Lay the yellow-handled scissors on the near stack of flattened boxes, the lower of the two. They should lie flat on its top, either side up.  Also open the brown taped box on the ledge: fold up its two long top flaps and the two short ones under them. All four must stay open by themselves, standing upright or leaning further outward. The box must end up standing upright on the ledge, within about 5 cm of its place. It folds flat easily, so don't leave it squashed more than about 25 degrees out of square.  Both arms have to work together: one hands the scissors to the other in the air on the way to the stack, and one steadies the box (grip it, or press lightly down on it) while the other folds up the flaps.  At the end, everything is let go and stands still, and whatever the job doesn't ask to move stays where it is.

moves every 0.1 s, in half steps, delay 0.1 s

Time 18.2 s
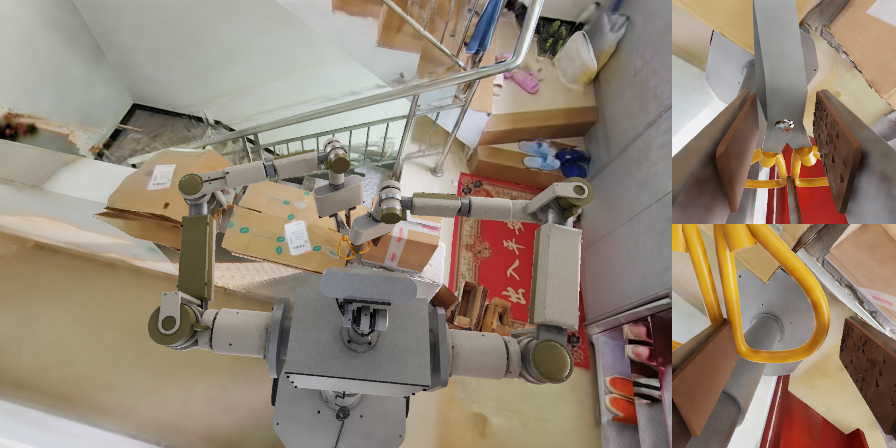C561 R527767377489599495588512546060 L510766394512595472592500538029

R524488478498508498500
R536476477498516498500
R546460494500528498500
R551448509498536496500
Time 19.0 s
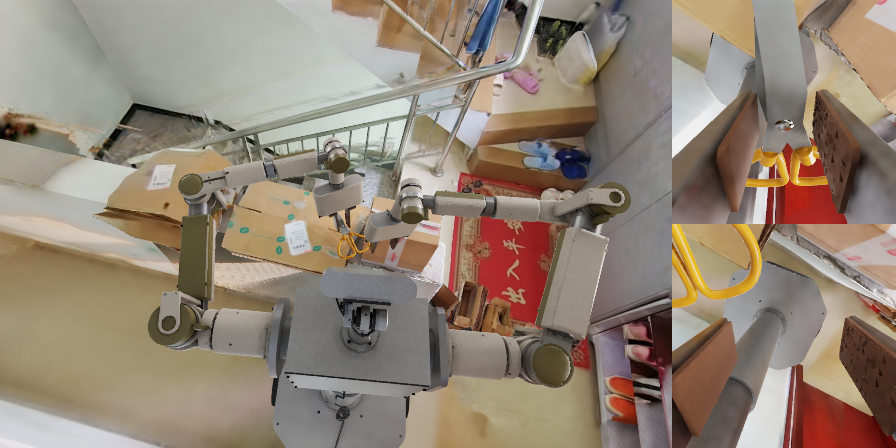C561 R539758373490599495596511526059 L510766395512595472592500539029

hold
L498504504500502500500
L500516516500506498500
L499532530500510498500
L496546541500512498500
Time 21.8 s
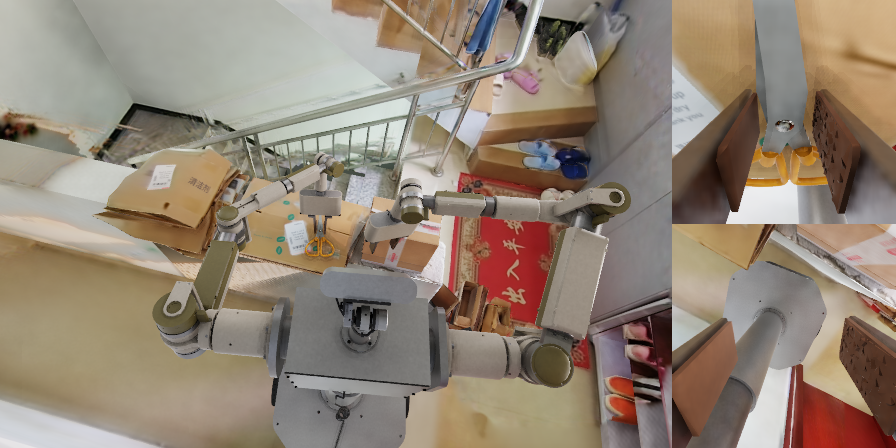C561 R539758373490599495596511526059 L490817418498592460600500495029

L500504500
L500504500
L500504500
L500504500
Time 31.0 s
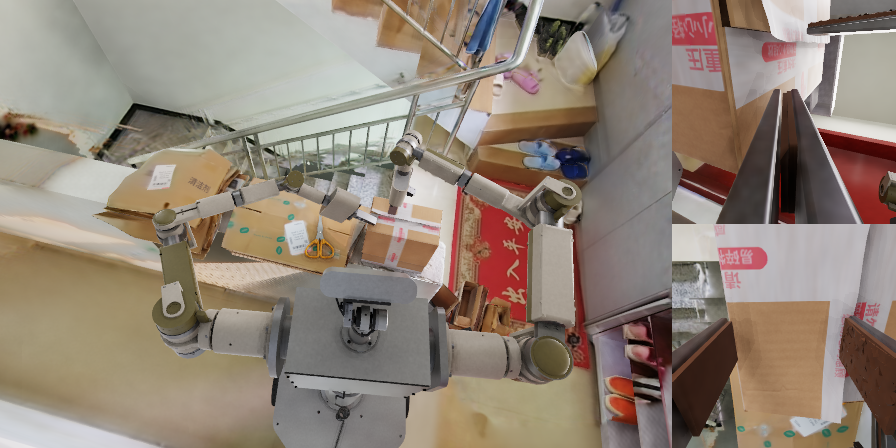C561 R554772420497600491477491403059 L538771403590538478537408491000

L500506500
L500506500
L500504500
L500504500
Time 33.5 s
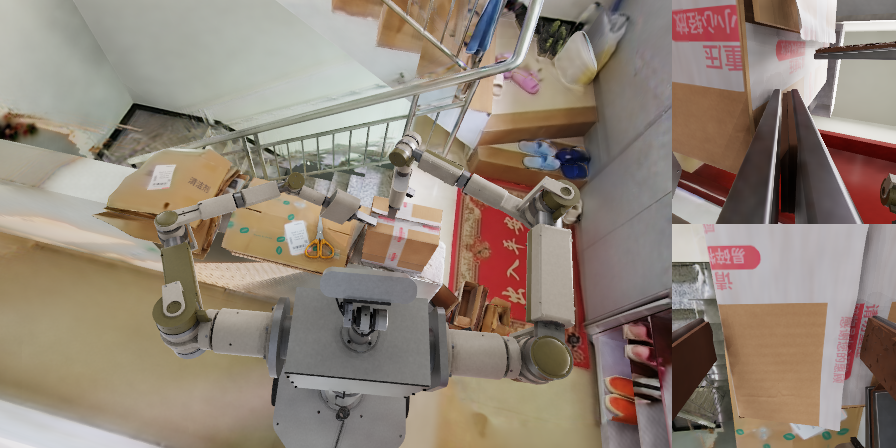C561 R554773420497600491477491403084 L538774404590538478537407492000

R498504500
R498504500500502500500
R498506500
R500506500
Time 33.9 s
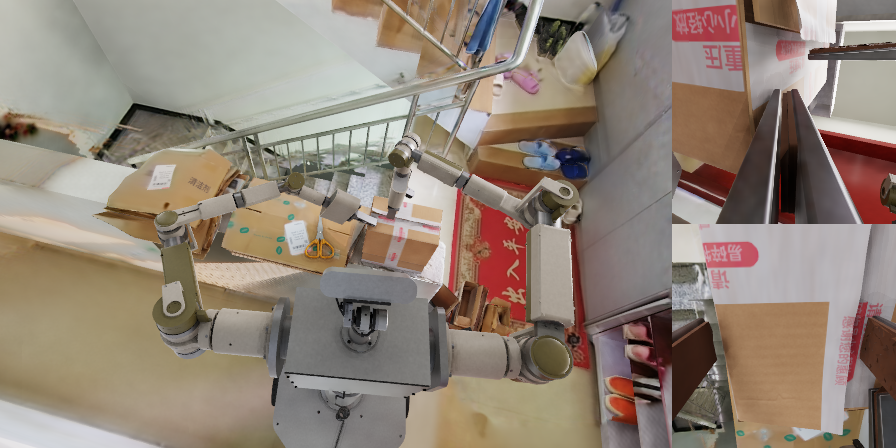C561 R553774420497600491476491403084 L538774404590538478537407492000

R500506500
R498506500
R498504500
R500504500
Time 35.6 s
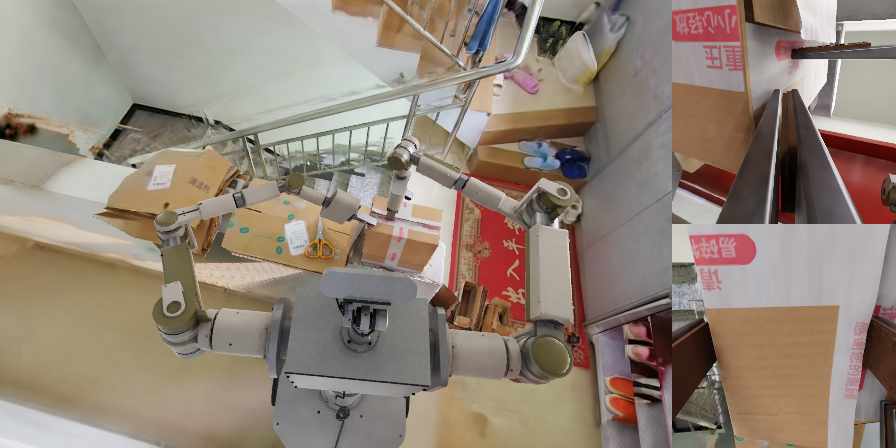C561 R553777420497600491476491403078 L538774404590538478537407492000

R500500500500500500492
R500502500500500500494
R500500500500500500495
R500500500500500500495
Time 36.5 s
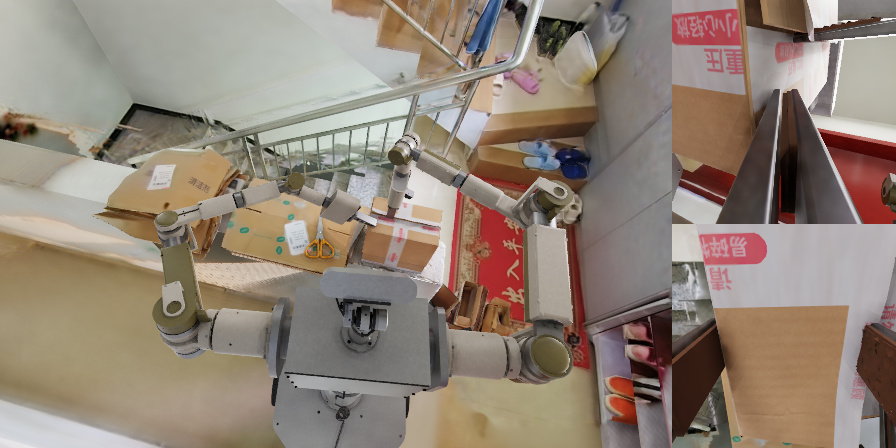C561 R553777420495599484477483404070 L538774403590538478537407492000

R496490500471502507500
R496492502471500509490
R496492504471500509490
R494496503484500503490
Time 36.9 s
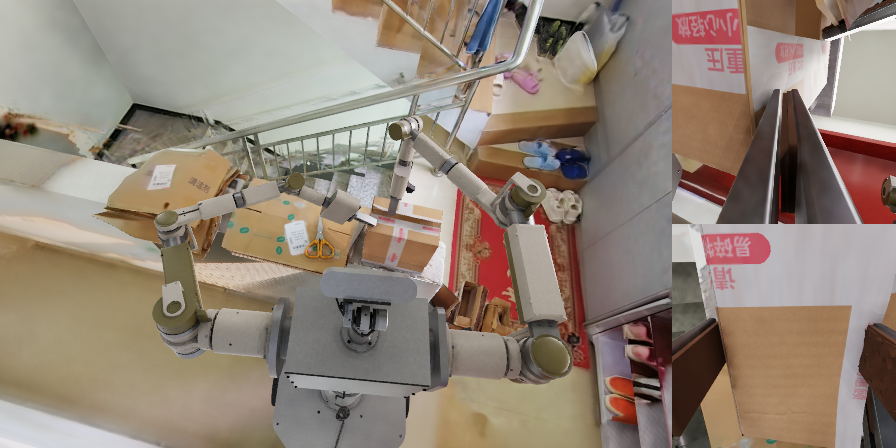C561 R554775420490592461478460411072 L539774404590538478537407492000

R492500501
hold
hold
R500500500500500500514
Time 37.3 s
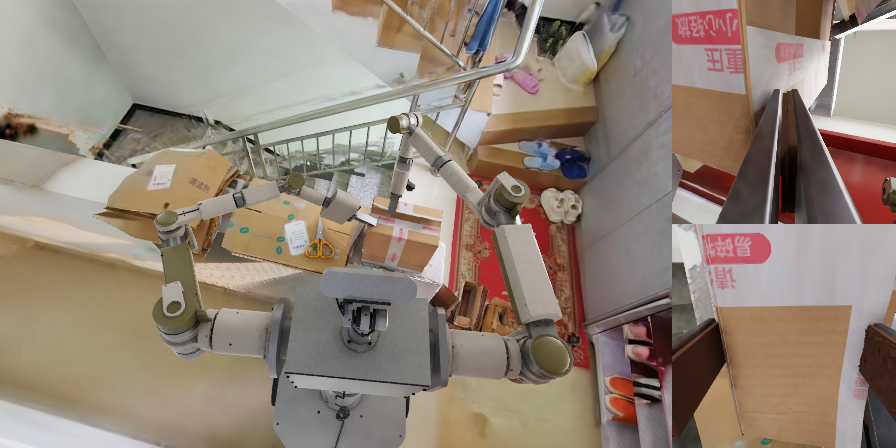C561 R553774420489590458478456413072 L538774404590538478537407491000

R500500498498500500513
hold
hold
hold
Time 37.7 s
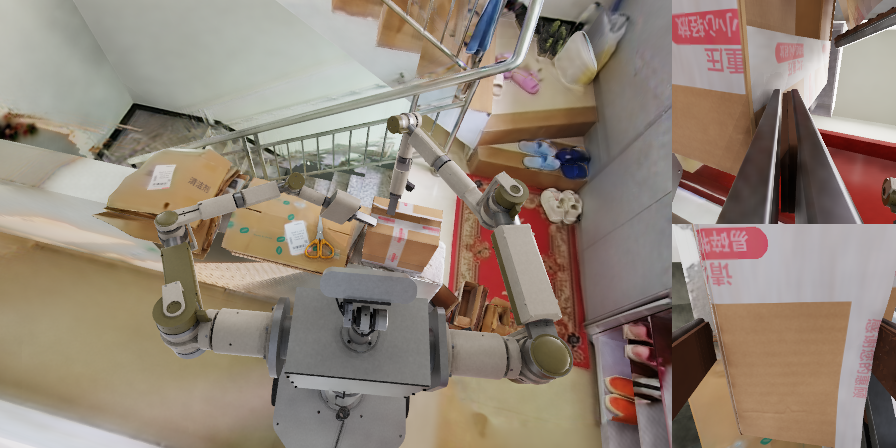C561 R553774420489590457478456413084 L538774404590538478537407491000

hold
R500500502516500497500
R502500504529500493500
R508496501533498493500
R508494503533500493500
R506492503531500493500
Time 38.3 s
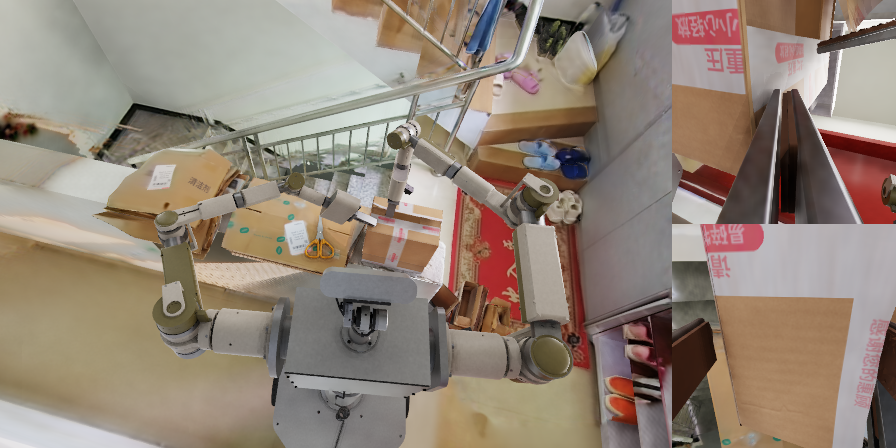C561 R552774420493597477477476406084 L538774404590538478537407491000

R506492503533500491500
R504492504533498491500
R504492504533498491500
R504492504533500491500
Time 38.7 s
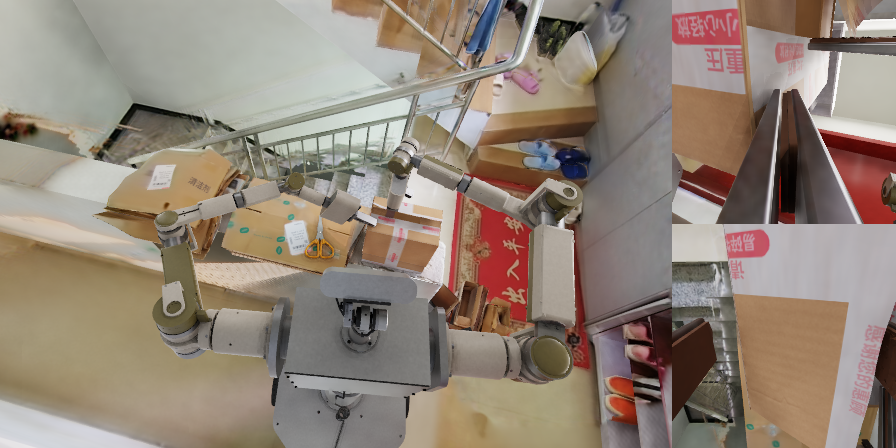C561 R553773421500600503476503403084 L539774404590538478537407491000

R502492502531500491500
R502492502531500491500
R500492500533498493500
R500494502533498493500
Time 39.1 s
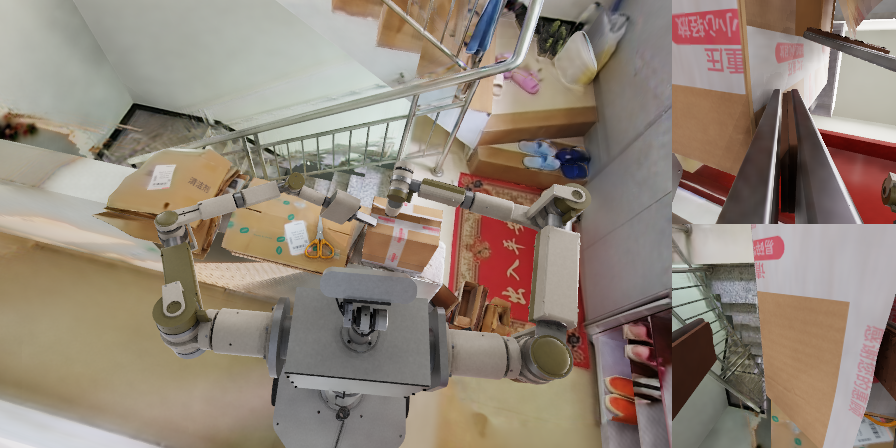C561 R553770422507596528477529407084 L539774404590538478537407491000

R502494502533500491500
R503490510518500494500
R504484520
R506472524
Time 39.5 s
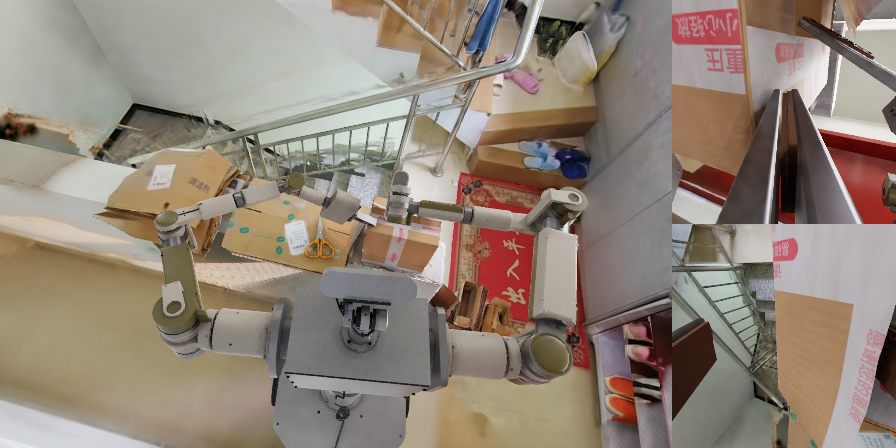C561 R554768424511589545479546414084 L539774404590538478537407491000

R506468520
R507468528
R509470535
R509478533
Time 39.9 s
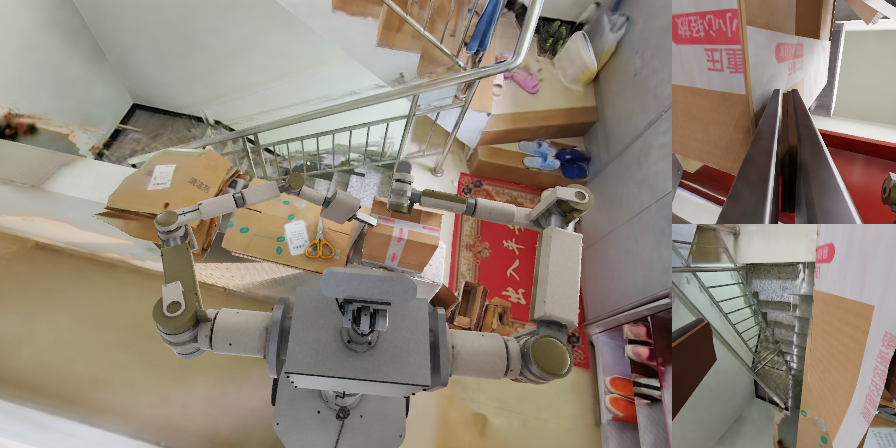C561 R556762429511589544479546414084 L539774404590538478537407491000

R507488529
R506492526
R506492522
R506498524
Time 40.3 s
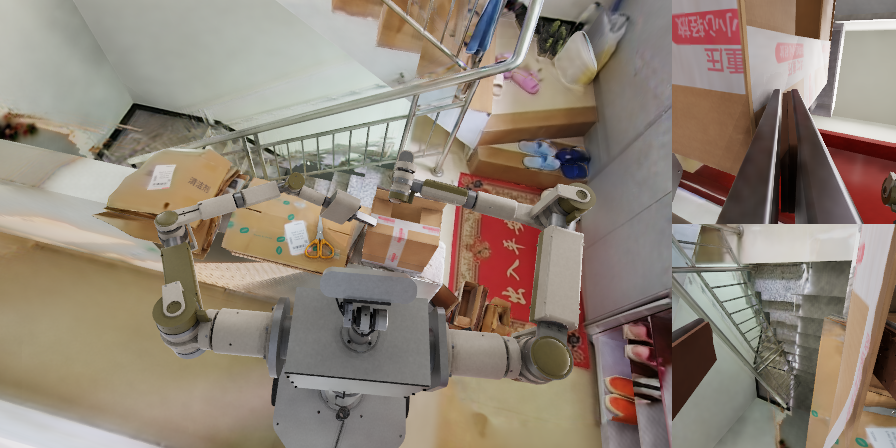C561 R557759435511589544479546414084 L539774404590538478537407491000

R507504528
R507504528
R506504522
R506508522
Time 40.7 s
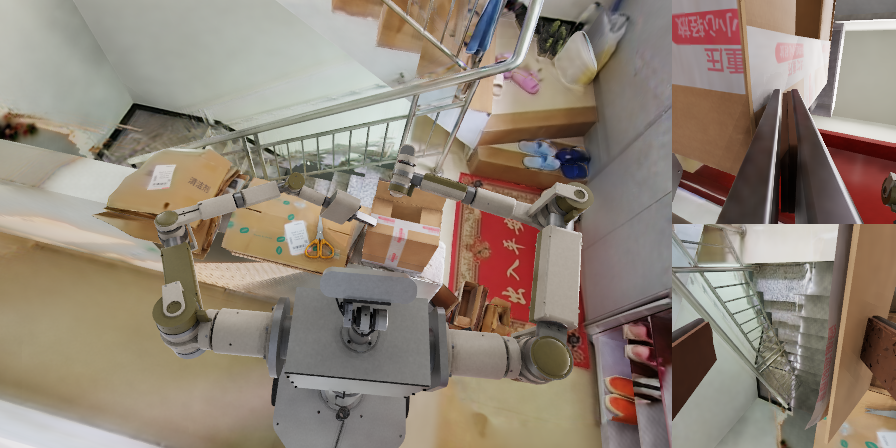C561 R558759441511589545479546414084 L539774404590538478537407491000

R506514524
R506514520
R503478486484500503500
R498444454469500507500
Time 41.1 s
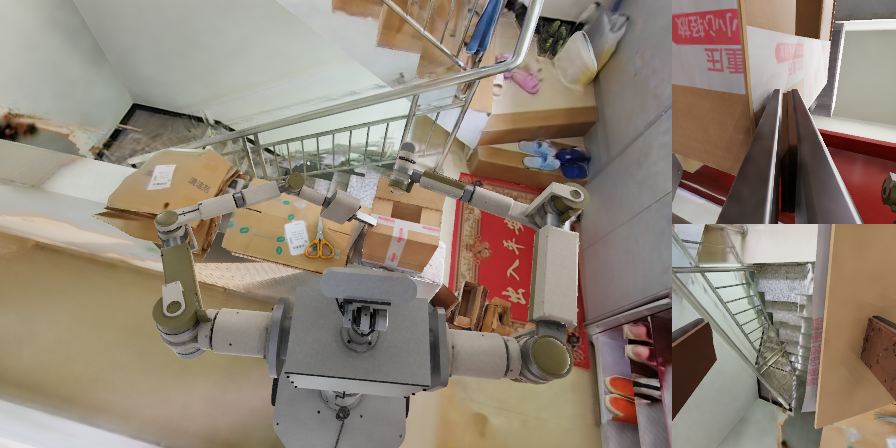C561 R559761443510590542478543412084 L539774404590538478537407491000

R499438450469500509500
R503454447467500509500
R507460447467502509500
R505460445467502509500
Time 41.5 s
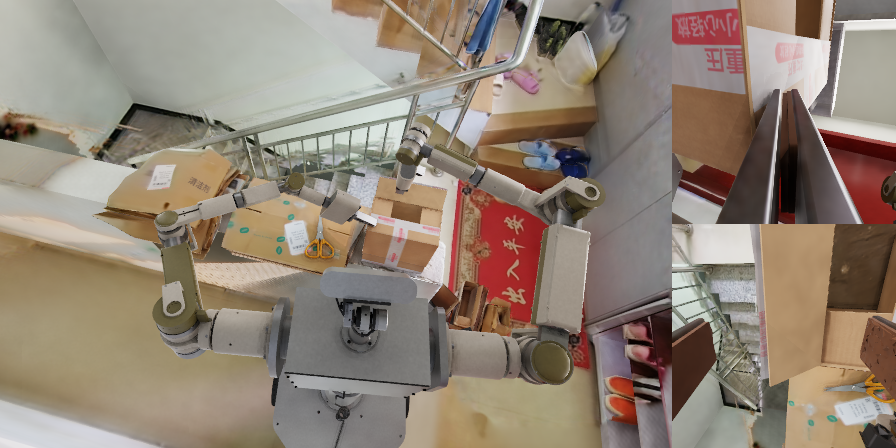C561 R559751432503598517476518404084 L539774404590538478537407491000

R503476472482500504500
R500492498
hold
hold
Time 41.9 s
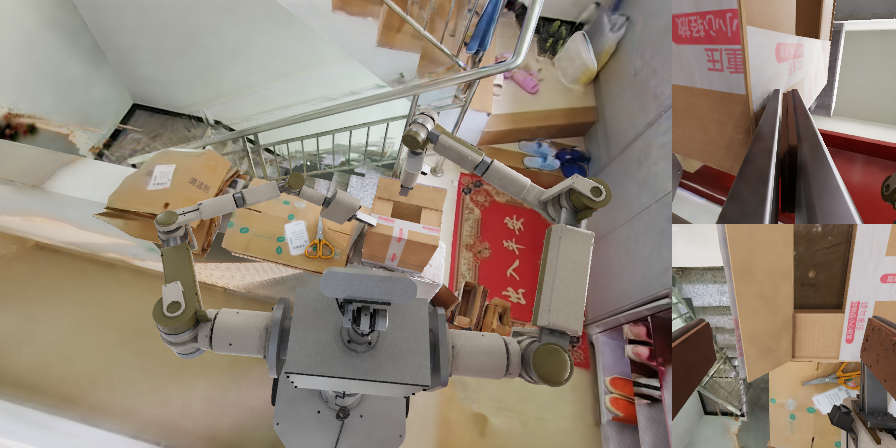C561 R560747426501600506476507403084 L539774404590538478537407491000

hold
R501514490490500501500
R498548462466502505500
R494576432443502511500
R486580419435500516500
R481562425441500518500
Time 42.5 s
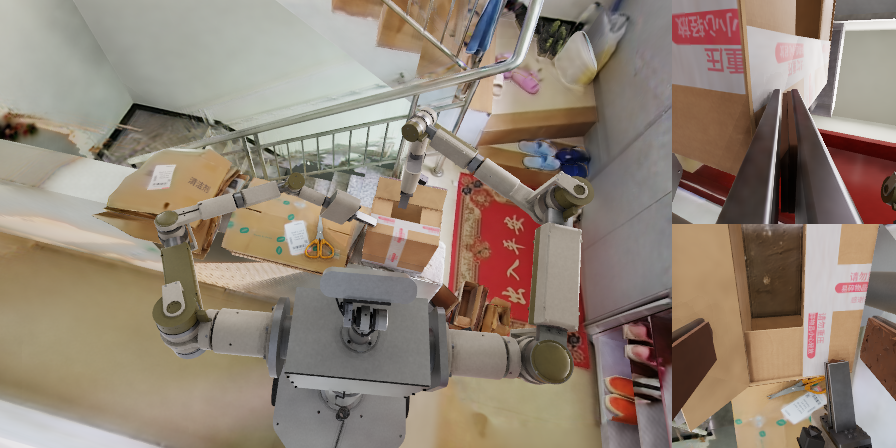C561 R560758416495597476476475406084 L539774404590538478537407491000

R483536451461500514500
R492514481484502505500
R500504496
hold
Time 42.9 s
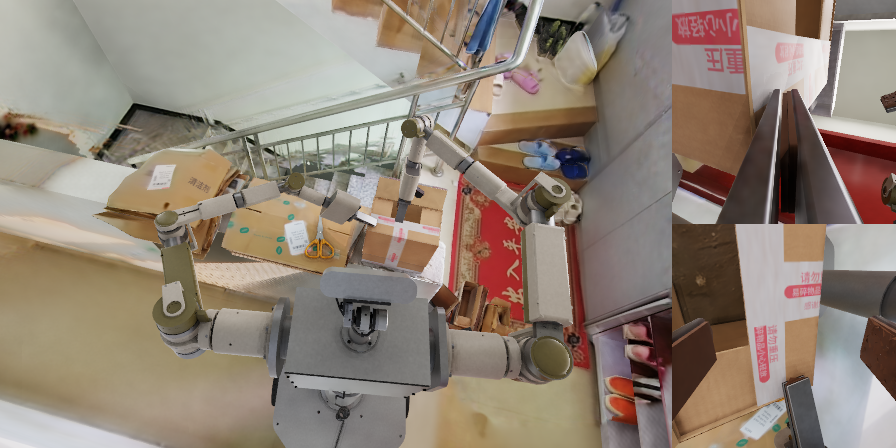C561 R557764407488588454479452415084 L539774404590538478537407491000

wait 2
L503478514
L509456531
L506470522
L502492504
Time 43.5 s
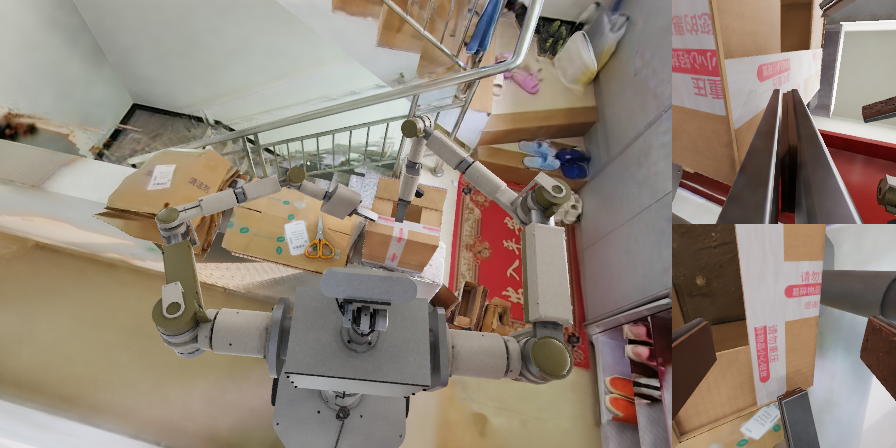C561 R557764407488588454479452415084 L539770407590538478537408491000

hold
hold
L501504510
L501510532498500496500
L503514554497500492500
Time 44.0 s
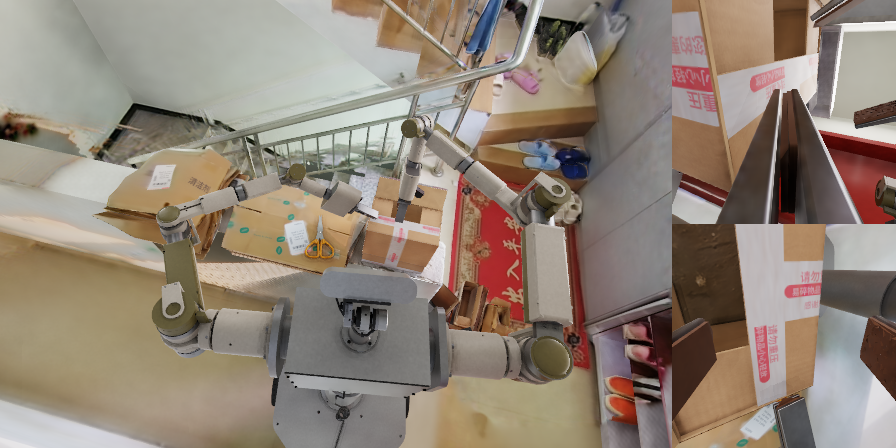C561 R557764407488588454479452415084 L539770409590538478537407491000

L504516564497500490500
L505510556497500488500
L504504538497498492500
L503502514
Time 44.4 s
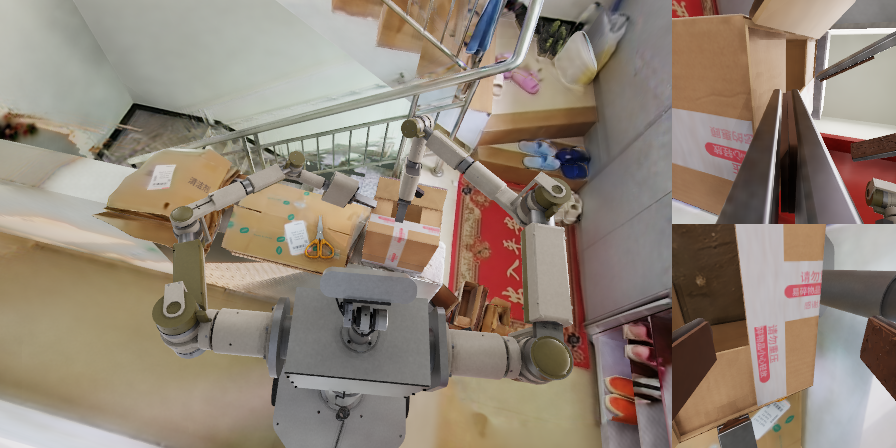C561 R557764407488588454479452415084 L539772421592531477530405493000

hold
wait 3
L500502500
L500504500
L500504500
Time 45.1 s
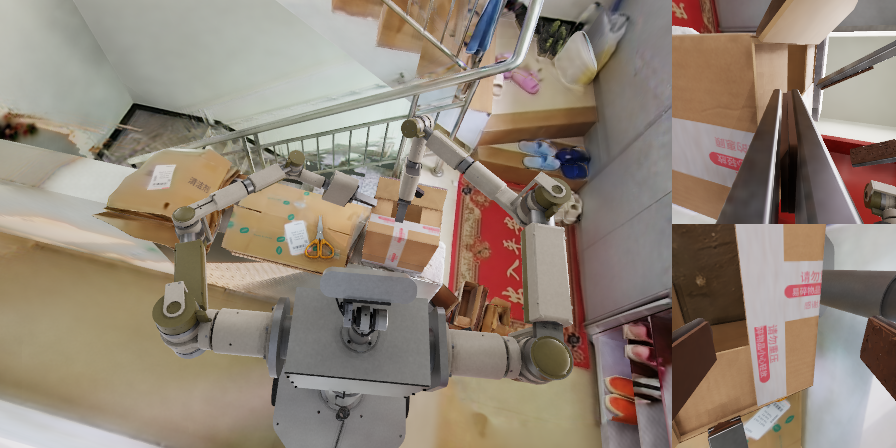C561 R557764407488588454479452415084 L540773422593530478529405493000

L500506500
L500506500
L500504500
L500504502
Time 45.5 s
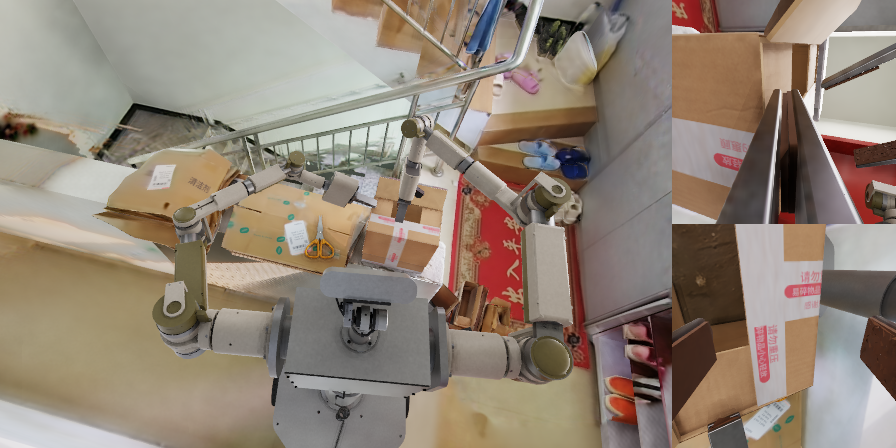C561 R557764407488588454479452415084 L540774422593530478529405493000

L500506500
L500506500
L500504500
L500504500
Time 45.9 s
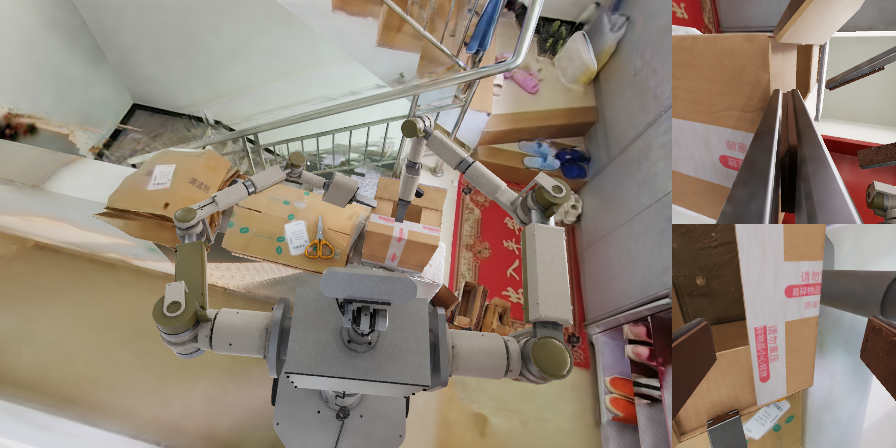C561 R557764407488588454479452415084 L540775422593530478529405493000

L500506500
L500506500
L500504500
L500506500
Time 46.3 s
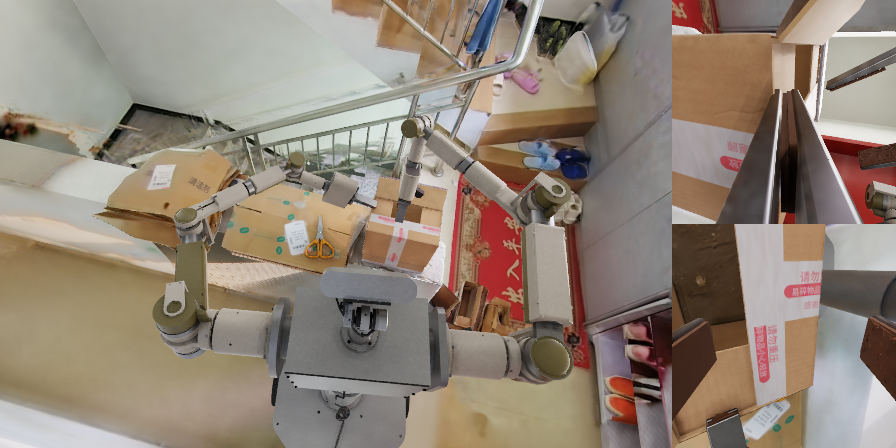C561 R557764407488588454479452415084 L540775422593530478529404493000

L500506500
L500500500
hold
hold
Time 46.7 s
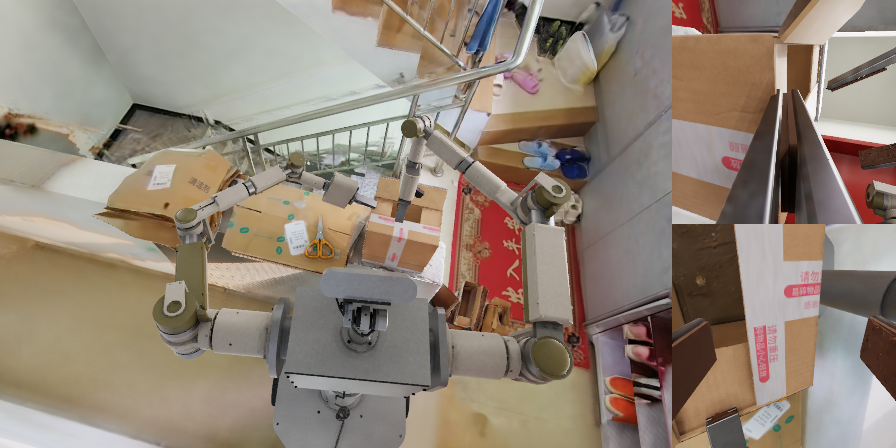C561 R557764407488588454479452415084 L540775422593529478529404493000

hold
R497510494
R497520490
R499524486502498500500
R499524486
R499520488
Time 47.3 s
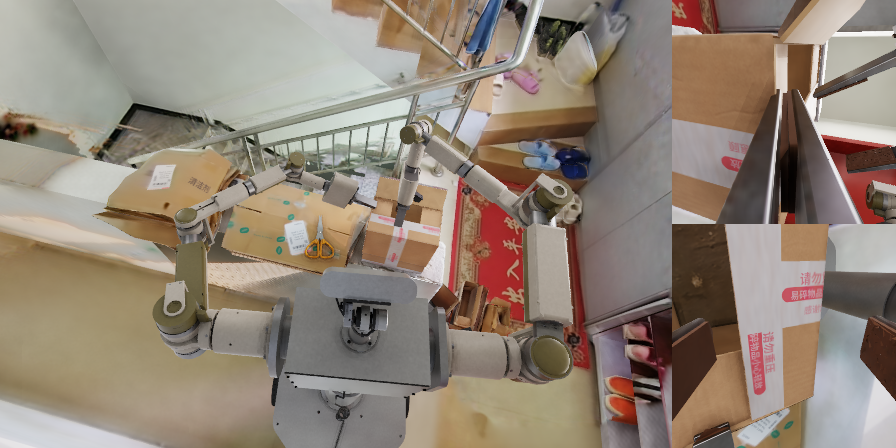C561 R556768405488588454480453414084 L540775422593529478529404493000

R499522488
R497524488
R497524488
R499518490
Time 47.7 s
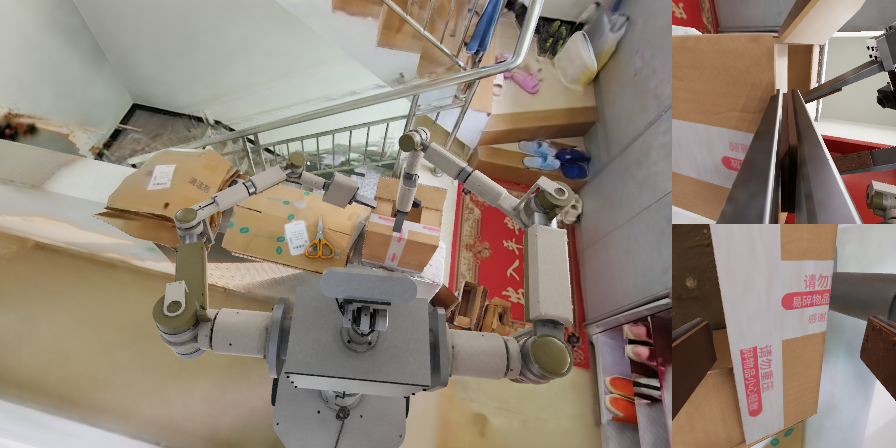C561 R556773402488588455480453414084 L540775422593529478529404493000

R499518488
R497522486
R497524484
R497512484
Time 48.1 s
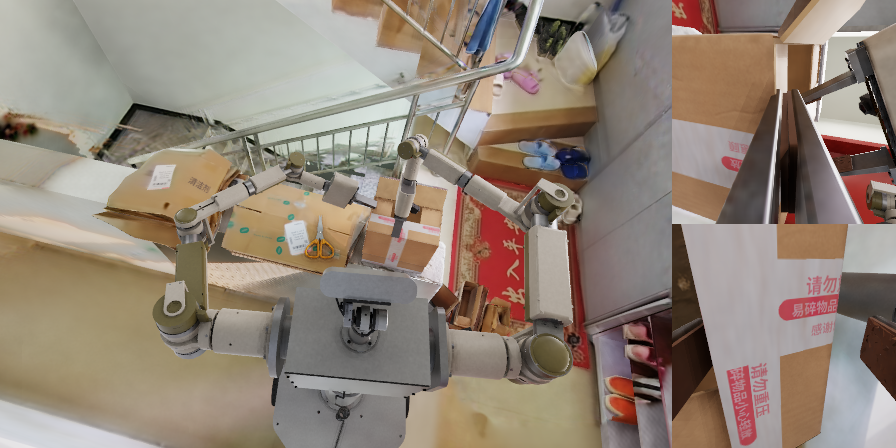C561 R555777400489588455480453414084 L540775422593529478529404493000

R497498486
R499482490
R499468494
R497464494
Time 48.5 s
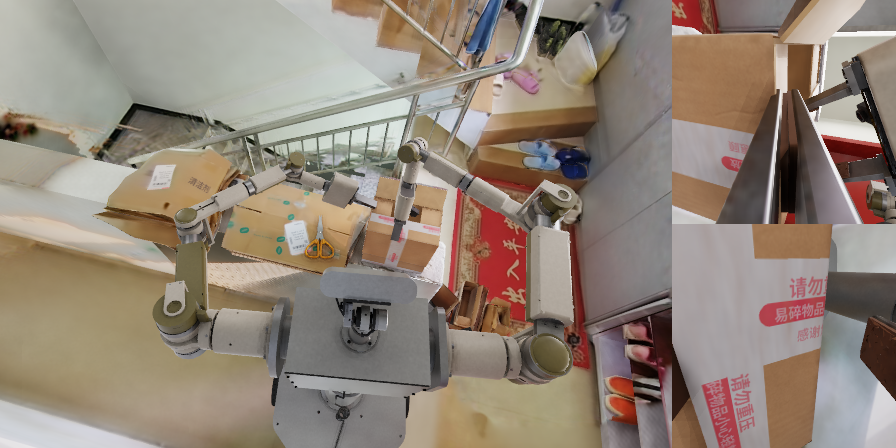C561 R555776397488588455479453414084 L540775422593529478529404493000

R497464492
R497462484
R494458478
R493460471
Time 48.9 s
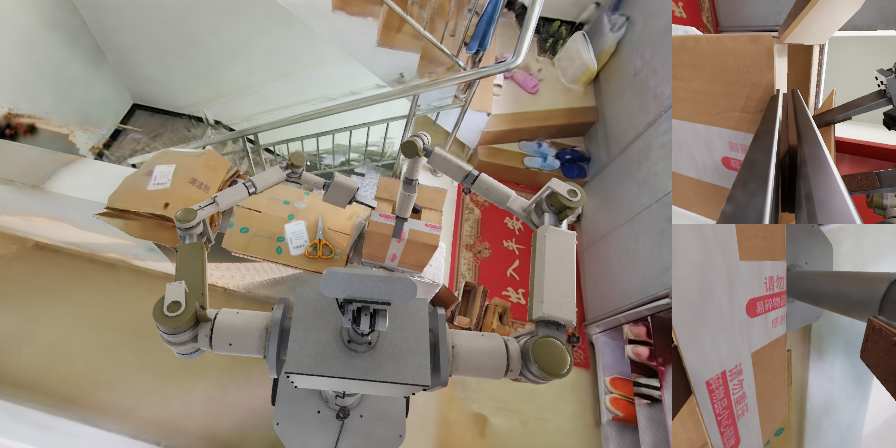C561 R554768395488588455479453414084 L540775422593529477529404493000

R493464465
R490470463
R492474463
R493486467
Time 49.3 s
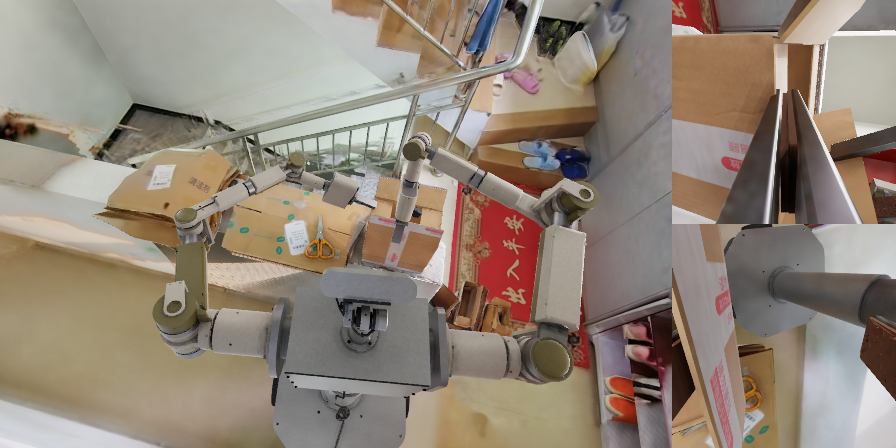C561 R552761386489588454479453414084 L540775422593529477529404493000

R493498472
R496502474
R496500480
R496504480
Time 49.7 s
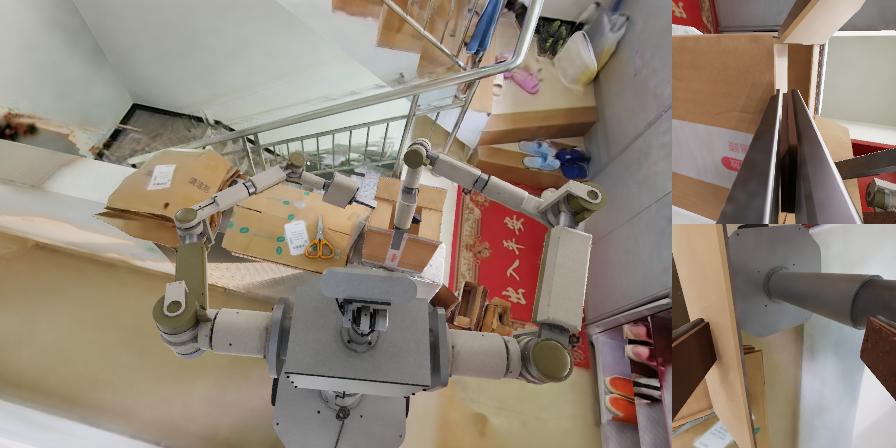C561 R551760381489588455479453414084 L540775422593529477529404493000

R494510476
R497506484
R510476519505498489500
R520452546512496479500
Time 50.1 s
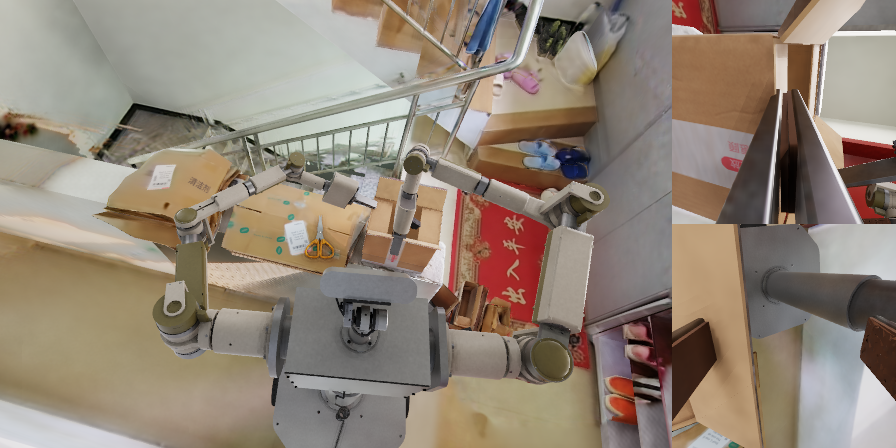C561 R550760378490589455479454414084 L540775422593529477529404493000

R521454550518494474500
R525464548518494474500
R524466546518494474500
R524466546517494472500
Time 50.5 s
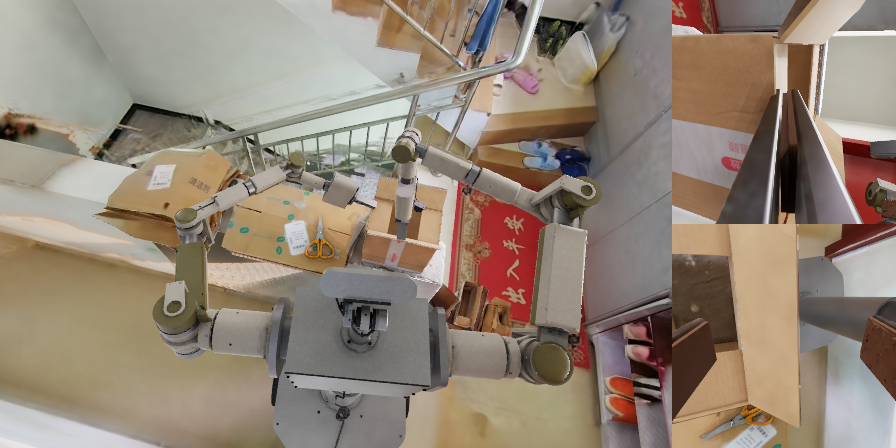C561 R556751389509594466475469408084 L540775422593529477529404493000

R512480525509496485500
R499496506
hold
hold
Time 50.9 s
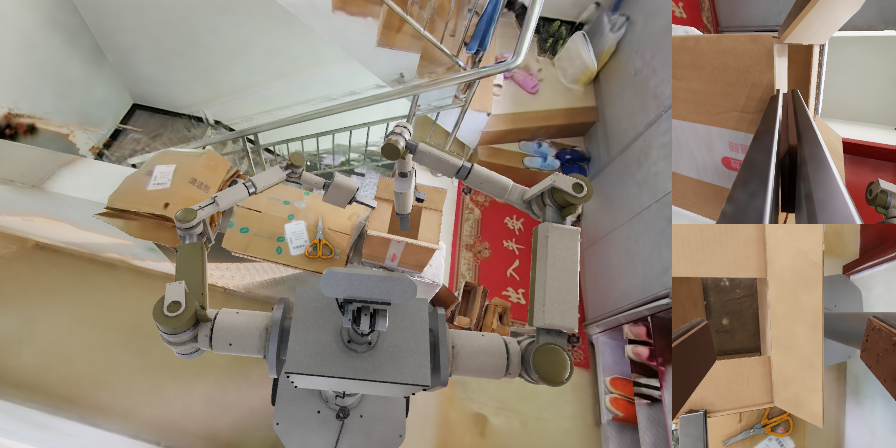C561 R559748393519594472474477406084 L540775422593529477529404493000

hold
R502508504502500498500
R510526519505498491500
R517546535509498485500
R518562543510498481500
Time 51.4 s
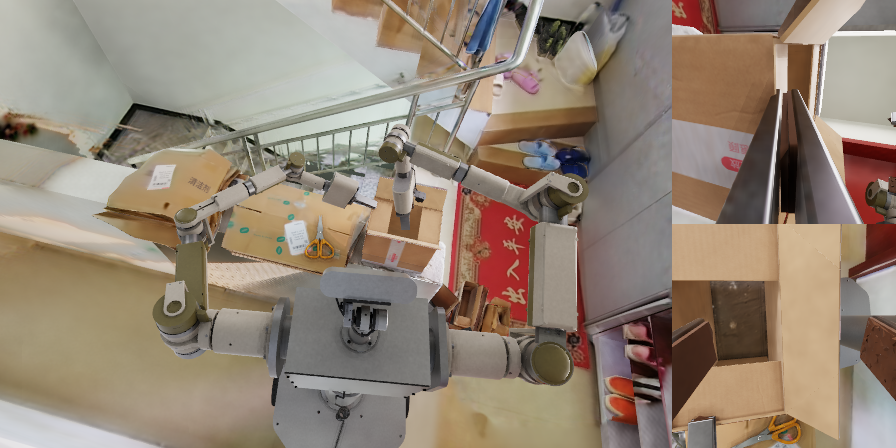C561 R560751397523594475474481405084 L540775422593529477529404493000

R520568544512496479500
R518566541512494479500
R515560533510494479500
R510546523508496483500
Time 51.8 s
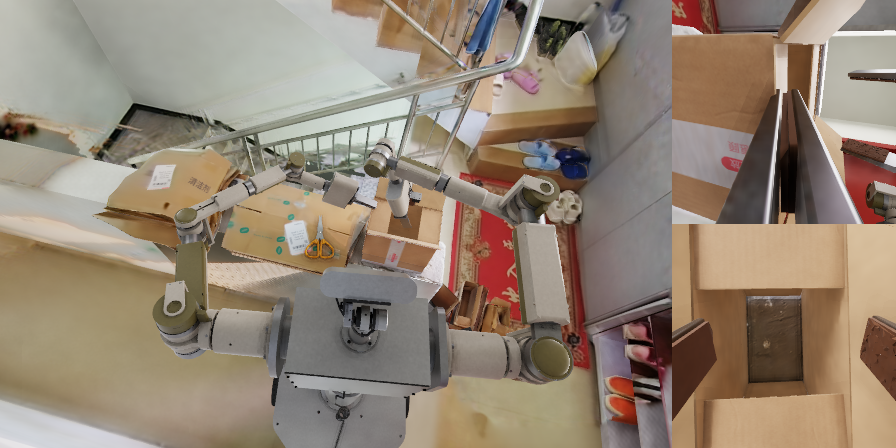C561 R565765406539591485475495403084 L540775422593529477529404493000

R503528512505498491500
R500512502
hold
hold
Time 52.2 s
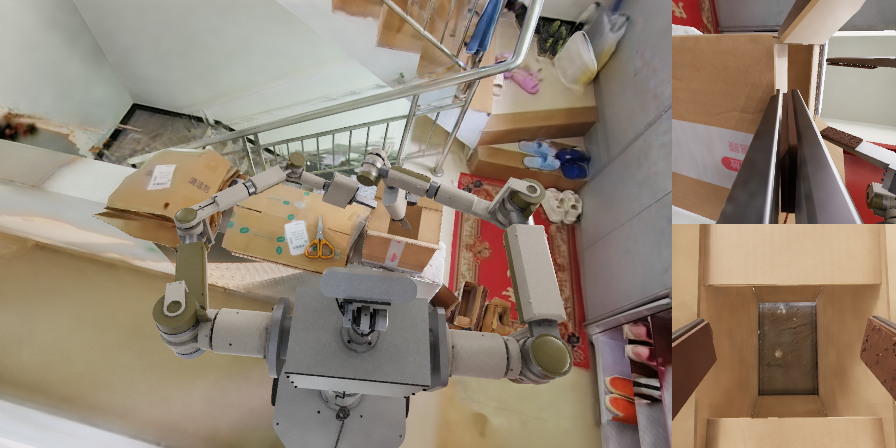C561 R566770409545589488476499403084 L540775422593529477529404493000

hold
hold
R506510499500500500460
R512520499500500500460
R514524497498500500474
